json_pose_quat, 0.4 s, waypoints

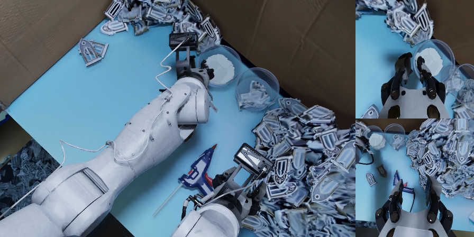R 379 -106 171, 69 -20 -70, -27 -96 0, 59. L 654 99 41, 74 11 -66, 34 -92 22, 12. Camera 202 -20 1022, 28 11 -95, 37 -93 0
{"right": {"position": [0.379, -0.106, 0.171], "rotation": [0.054, 0.913, -0.128, 0.383], "gripper": 0.059}, "left": {"position": [0.654, 0.099, 0.041], "rotation": [0.029, 0.889, 0.203, 0.409], "gripper": 0.012}}

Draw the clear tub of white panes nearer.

{"right": {"gripper": 0.060}, "left": {"position": [0.646, 0.106, 0.044], "rotation": [0.030, 0.889, 0.203, 0.410], "gripper": 0.000}}
